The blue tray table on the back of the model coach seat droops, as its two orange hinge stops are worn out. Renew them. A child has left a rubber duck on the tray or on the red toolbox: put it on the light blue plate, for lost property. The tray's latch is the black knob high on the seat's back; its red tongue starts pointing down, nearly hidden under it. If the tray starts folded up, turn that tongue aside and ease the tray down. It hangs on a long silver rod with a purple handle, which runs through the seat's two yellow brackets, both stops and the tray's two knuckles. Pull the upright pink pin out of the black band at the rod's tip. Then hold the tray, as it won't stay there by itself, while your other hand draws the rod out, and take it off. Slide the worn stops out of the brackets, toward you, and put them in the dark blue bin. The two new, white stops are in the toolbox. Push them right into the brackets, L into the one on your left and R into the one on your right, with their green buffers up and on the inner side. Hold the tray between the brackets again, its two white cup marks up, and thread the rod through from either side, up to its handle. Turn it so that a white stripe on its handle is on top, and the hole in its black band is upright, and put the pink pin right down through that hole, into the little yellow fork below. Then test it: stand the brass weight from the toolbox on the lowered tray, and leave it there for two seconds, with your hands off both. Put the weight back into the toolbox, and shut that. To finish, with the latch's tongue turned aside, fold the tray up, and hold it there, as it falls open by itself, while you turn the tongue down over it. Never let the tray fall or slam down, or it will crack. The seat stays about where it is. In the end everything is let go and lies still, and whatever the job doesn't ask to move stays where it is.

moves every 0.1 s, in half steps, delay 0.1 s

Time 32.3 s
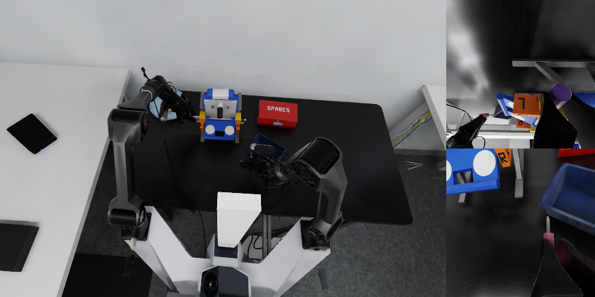C562 R536730357484573567598521501011 L475723402553585498503500600020

R508550497516474468500
R506548497511480477500
R504540498507486487500
R500532500507490491500
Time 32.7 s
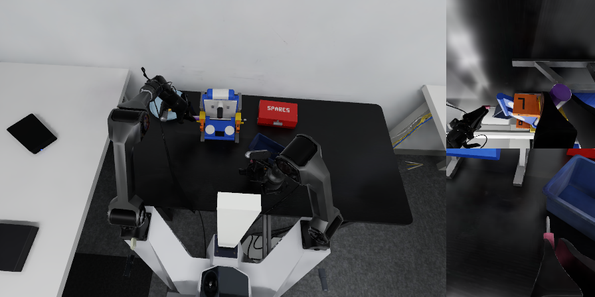C562 R538738356486571569599505514011 L475723402553585498503500600020

R498526502507492493500
R498522504507496495500
R498518502506496497500
R498518502504496498500
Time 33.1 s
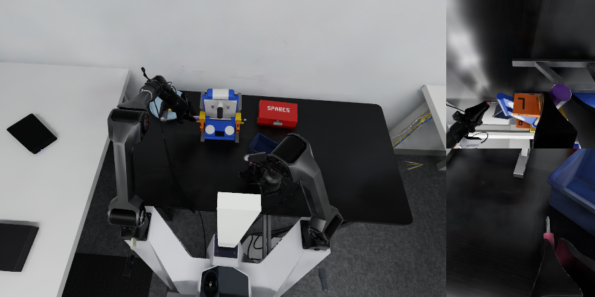C562 R538743356487571569599501517011 L475723402553585498503500600020

R500518502
R500516502
R500510502
R500506500
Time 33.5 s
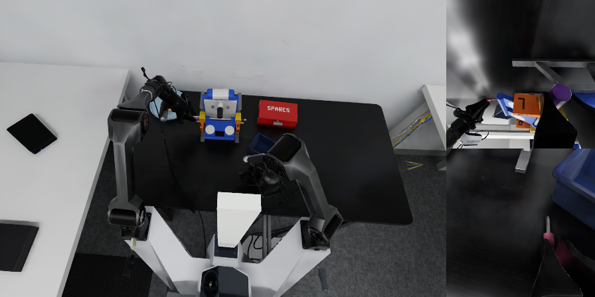C562 R537745356486571569598502518011 L475723402553585498503500600020

R502506498
R502506498
R502506498
R502506498
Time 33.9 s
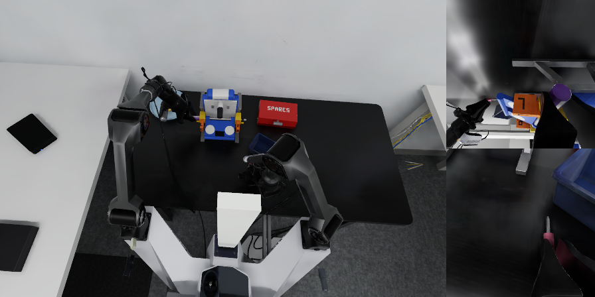C562 R537745357486570570598502519011 L475723402553585498503500600020

R502506496
R502506496
R502506496
R502506496
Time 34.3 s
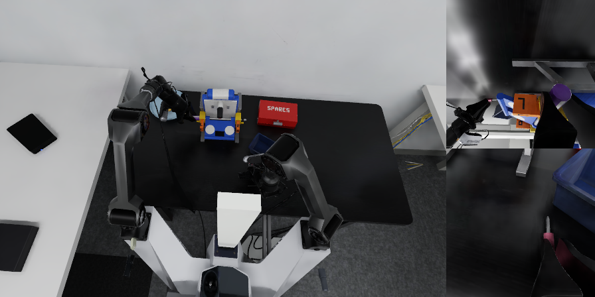C562 R537745357485569571598501519011 L475723402553585498503500600020

R502506496
R502506496
R502506496
R502504496498500500514
R502504496498500500514
R500502496498500500509
